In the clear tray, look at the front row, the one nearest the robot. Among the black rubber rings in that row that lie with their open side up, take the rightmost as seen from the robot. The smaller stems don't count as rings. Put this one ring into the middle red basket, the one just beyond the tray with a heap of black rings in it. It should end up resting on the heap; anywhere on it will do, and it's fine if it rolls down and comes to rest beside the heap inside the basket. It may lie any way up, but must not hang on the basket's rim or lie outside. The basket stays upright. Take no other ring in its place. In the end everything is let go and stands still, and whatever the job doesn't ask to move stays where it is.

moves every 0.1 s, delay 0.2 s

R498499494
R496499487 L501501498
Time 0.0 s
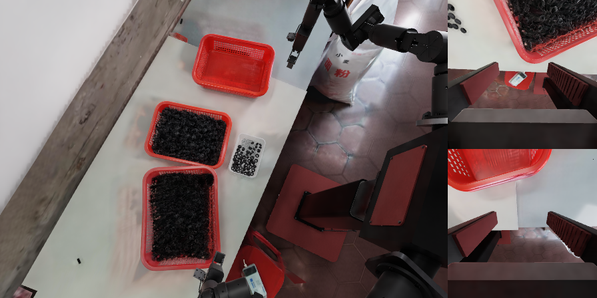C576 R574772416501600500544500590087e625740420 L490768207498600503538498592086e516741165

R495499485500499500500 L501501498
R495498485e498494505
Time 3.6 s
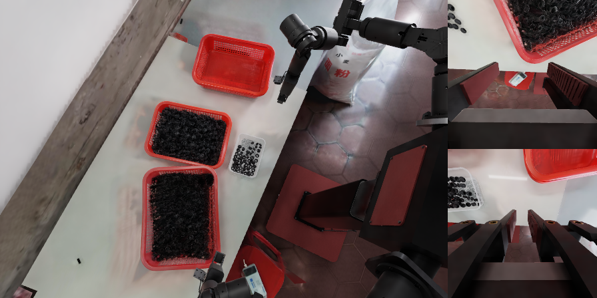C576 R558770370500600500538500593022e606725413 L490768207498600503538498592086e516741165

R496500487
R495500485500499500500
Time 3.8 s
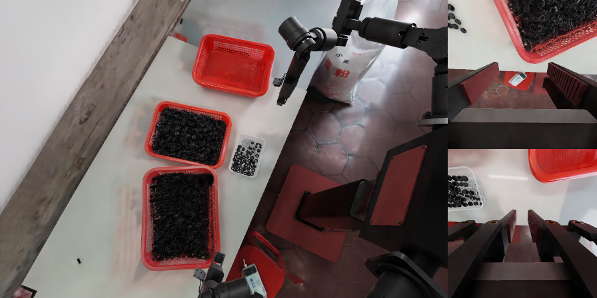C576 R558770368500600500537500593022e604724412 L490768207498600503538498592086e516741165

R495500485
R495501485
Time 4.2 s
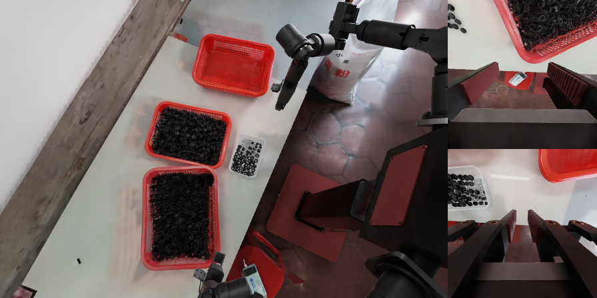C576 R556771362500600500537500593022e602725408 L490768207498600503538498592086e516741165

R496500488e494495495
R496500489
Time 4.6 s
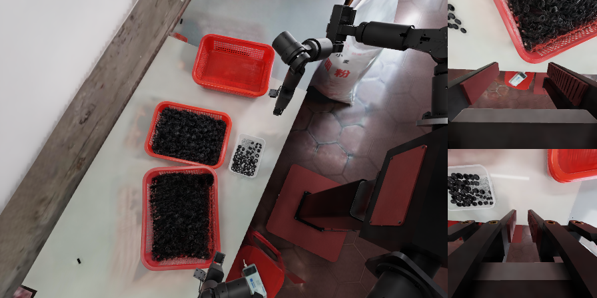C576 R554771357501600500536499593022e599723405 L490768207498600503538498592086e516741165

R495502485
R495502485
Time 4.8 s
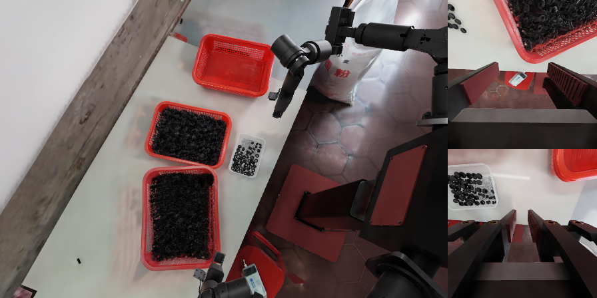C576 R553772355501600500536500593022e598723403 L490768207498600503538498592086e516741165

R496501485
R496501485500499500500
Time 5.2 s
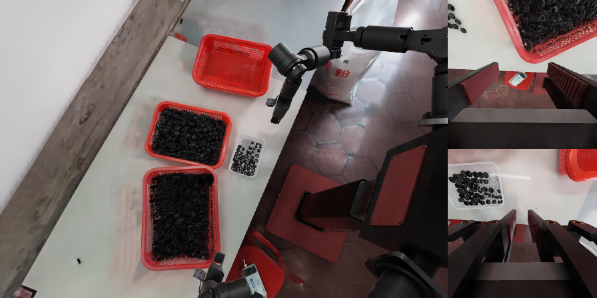C576 R551773348501600500535500594022e596723398 L490768207498600503538498592086e516741165

R496502487
R496502486
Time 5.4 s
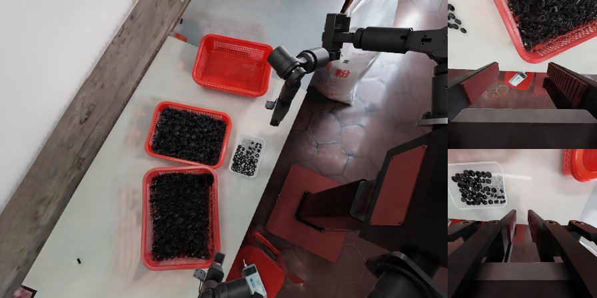C576 R550773346501600500535500594022e595723396 L490768207498600503538498592086e516741165

R495503485500499500500
R495503485
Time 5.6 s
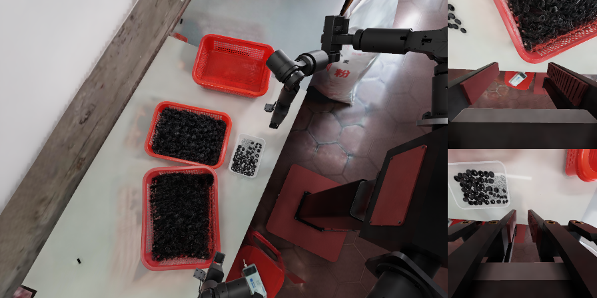C576 R550774344501600500534500594022e595723395 L490768207498600503538498592086e516741165

R496503486
R496503486500499500500
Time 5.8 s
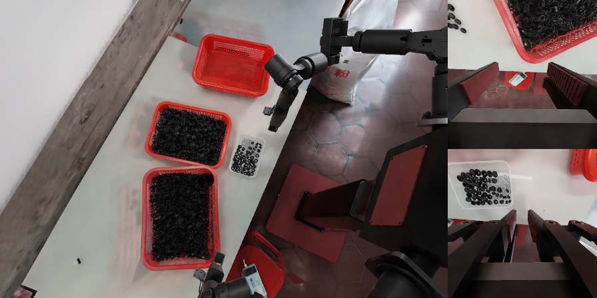C576 R549774341501600500534500594022e594723393 L490768207498600503538498592086e516741165

R497502489
R497503489
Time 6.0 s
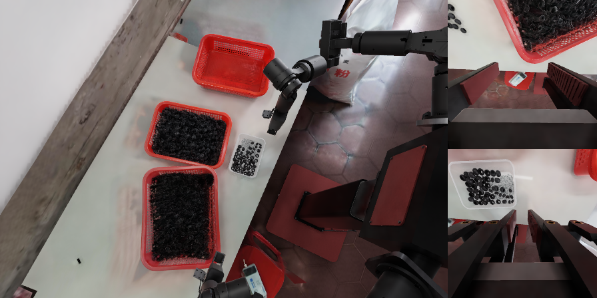C576 R548775339501600500534500594022e593723391 L490768207498600503538498592086e516741165

R496504488
R496505487
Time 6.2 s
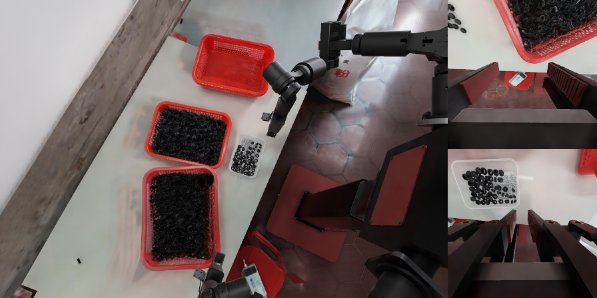C576 R547776336500600500533500594022e593723389 L490768207498600503538498592086e516741165

R496505487500499500500
R496505488
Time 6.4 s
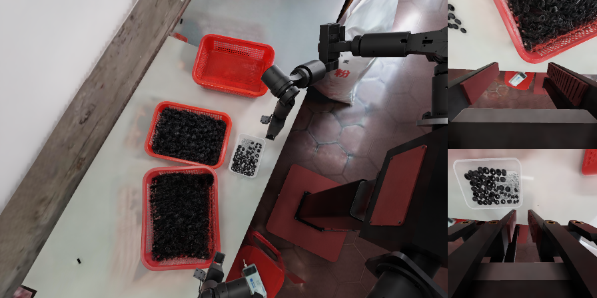C576 R546777334500600500533500594022e592723387 L490768207498600503538498592086e516741165

R497504489
R497504490
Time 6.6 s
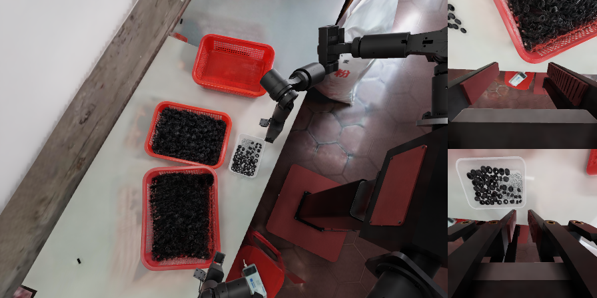C576 R545779331500600500533500594022e592723385 L490768207498600503538498592086e516741165

R498503491
R498502493
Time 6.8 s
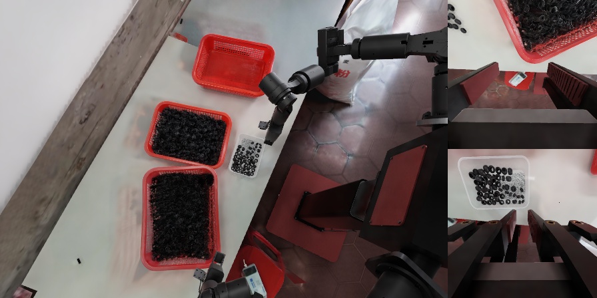C576 R545779329500600500533500594022e591723383 L490768207498600503538498592086e516741165

R498502494500499500500
R499503495
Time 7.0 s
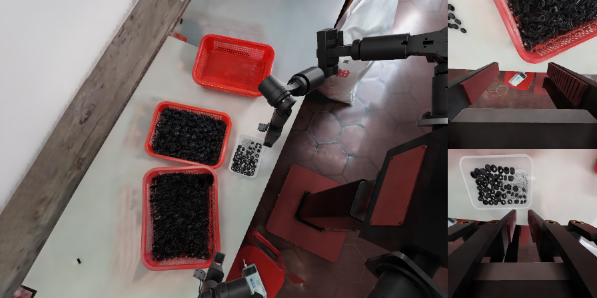C576 R544780328500600500533500595022e591723382 L490768207498600503538498592086e516741165

R499503495
R499503495
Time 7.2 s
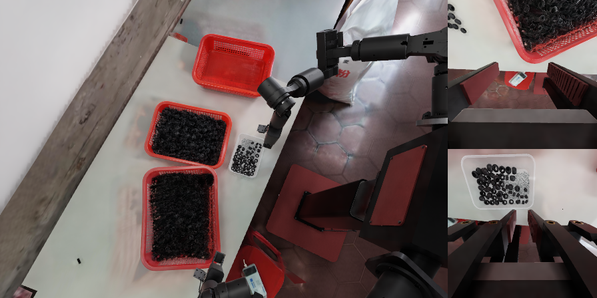C576 R544781327500600499532501595022e591723382 L490768207498600503538498592086e516741165

R499502495
R499502496
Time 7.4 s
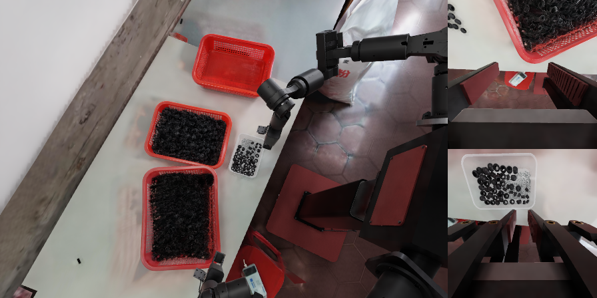C576 R544782326500600499532501595022e591723381 L490768207498600503538498592086e516741165

R499502496501499500500
R499502497
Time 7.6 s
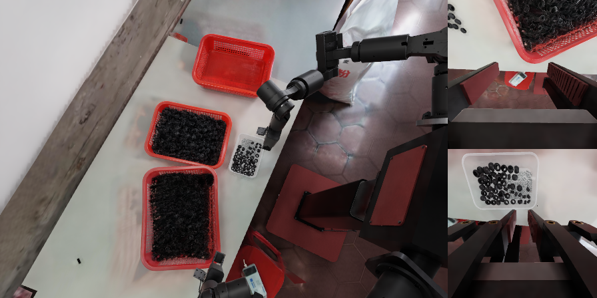C576 R543782325500600499532501595022e591723380 L490768207498600503538498592086e516741165

R499501497
R499501497
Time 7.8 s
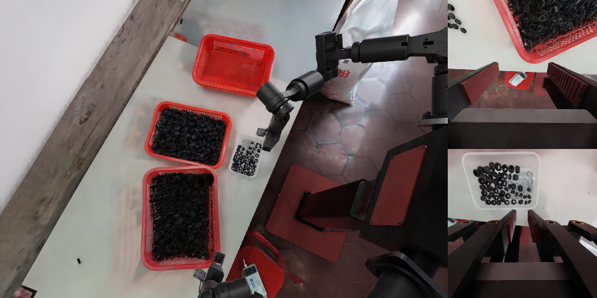C576 R543782325500600500531500595022e591723380 L490768207498600503538498592086e516741165

R500501497
R500501497
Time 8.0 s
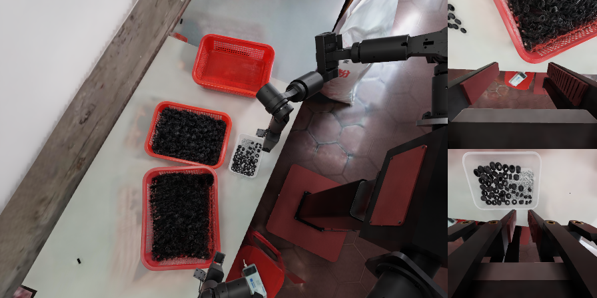C576 R543783324500600500531500595022e591723379 L490768207498600503538498592086e516741165

R499501498
R499501498
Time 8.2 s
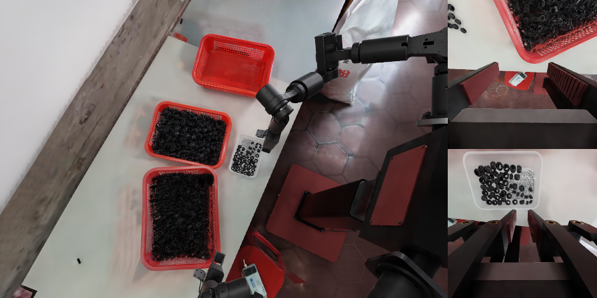C576 R543783324500600500531500595022e591723379 L490768207498600503538498592086e516741165

R500501498
R500501498
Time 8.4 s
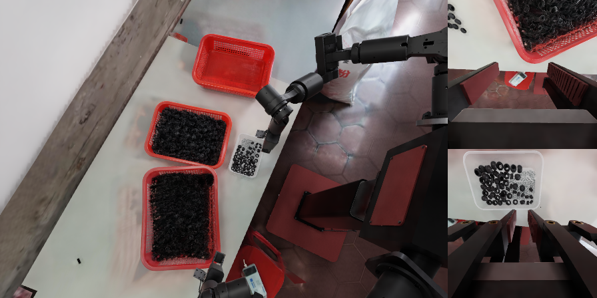C576 R543784323500600500531500595022e591723378 L490768207498600503538498592086e516741165

R500501498
R499500498
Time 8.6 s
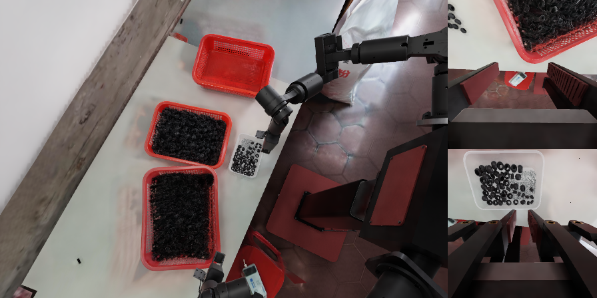C576 R543784323500600500531500595022e591723378 L490768207498600503538498592086e516741165

R499501497
R500501497500499500500
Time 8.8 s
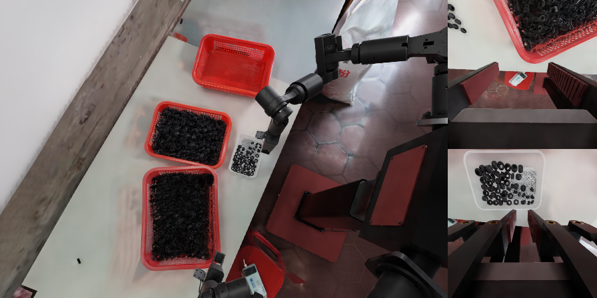C576 R542784323500600500531500595022e591723378 L490768207498600503538498592086e516741165

hold
hold
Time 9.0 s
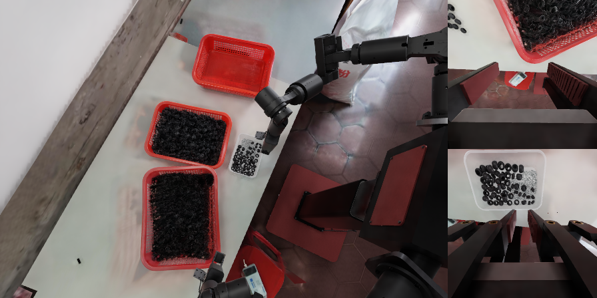C576 R542784322500600500531500595022e591723378 L490768207498600503538498592086e516741165

hold
hold
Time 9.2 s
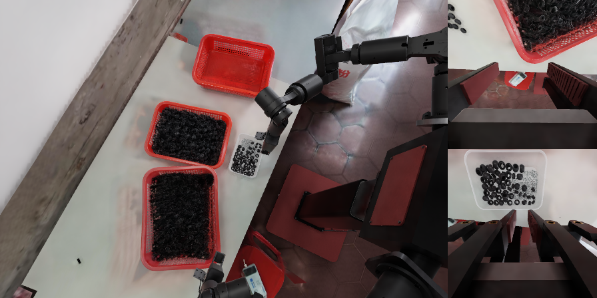C576 R542784322500600500531500595022e591723377 L490768207498600503538498592086e516741165

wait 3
R494503499
R489506498
R488507497
R492505498
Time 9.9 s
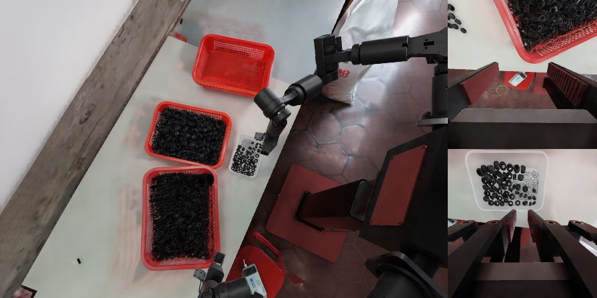C576 R541785322500600500530500595022e590723377 L490768207498600503538498592086e516741165

R494507499
R495511499
